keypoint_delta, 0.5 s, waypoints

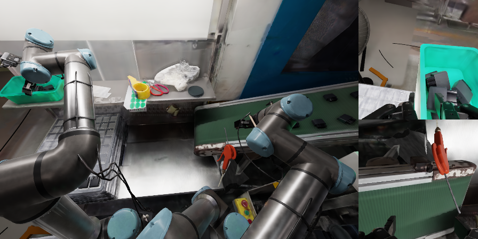R 338 527 441, 2 88 48, -100 0 4, 88. L -693 433 565, -65 76 0, -19 -16 97, 35. Camera 949, 2 74 68, 100 -3 0

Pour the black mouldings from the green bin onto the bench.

L483519500507505467494494533
